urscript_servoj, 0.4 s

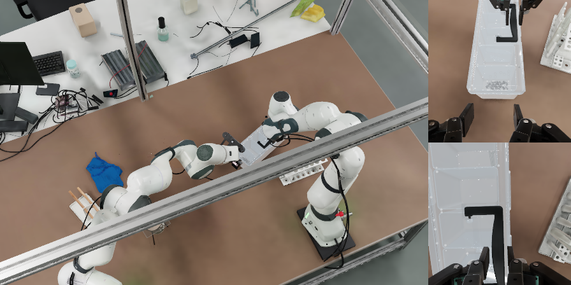R joints 20 -6 -13 -153 1 147 74, 413 -471 124, -2 3 -100, -93 -36 0, 28. L joints -45 49 -25 -81 32 159 -12, 370 -252 170, 20 -52 -83, -94 -35 0, 54. Camera -693 316 2366, 46 -20 -86, -40 -92 0
servoj([0.3510, -0.1110, -0.2314, -2.6616, 0.0097, 2.5650, 1.2954]) # right
rq_move(174) # right
servoj([-0.7813, 0.8516, -0.4300, -1.4151, 0.5547, 2.7680, -0.2171]) # left
rq_move(98) # left

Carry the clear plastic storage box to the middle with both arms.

servoj([0.3392, -0.1822, -0.2649, -2.6159, 0.0383, 2.4372, 1.2425]) # right
rq_move(100) # right
rq_move(99) # left
